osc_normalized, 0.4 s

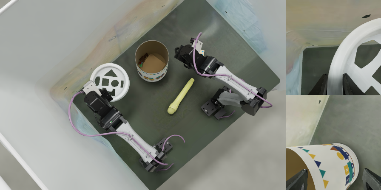R 323 -196 244, 60 -11 -79, -74 -46 -50, 60. L 423 258 332, 67 -1 -74, -2 -100 0, 16. Camera 182 172 1480, 8 -7 -99, -64 -77 0

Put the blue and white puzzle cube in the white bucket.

[-0.110, -0.262, -0.231, -0.207, 0.196, 0.037, -0.57, 0.000, 0.000, 0.000, 0.000, 0.000, 0.000, 1.00]
